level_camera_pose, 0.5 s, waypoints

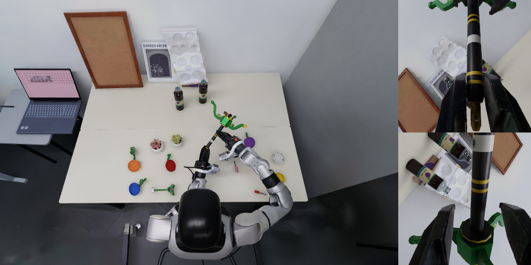R 100 803 395, -62 21 76, -55 -80 -23, 44. L 36 859 342, 24 -26 94, 68 73 2, 15. Camera 1030, 0 90 44, 100 -1 0
R525701349438521576445420477044 L509715336524474594568573502015

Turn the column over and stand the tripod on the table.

R522702351438521575446419477045 L509715336524474594569573502000
